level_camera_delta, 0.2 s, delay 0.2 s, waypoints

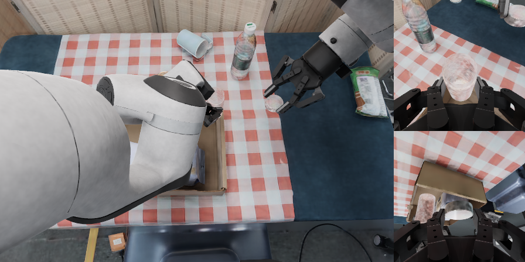R 198 534 319, -61 71 -36, 48 -3 -88, 43. L 41 579 334, 57 72 39, 56 0 -83, 44. Camera 765, 0 92 40, 100 -1 0

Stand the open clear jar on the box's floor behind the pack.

R548526471502493502460 L476506489498491502499
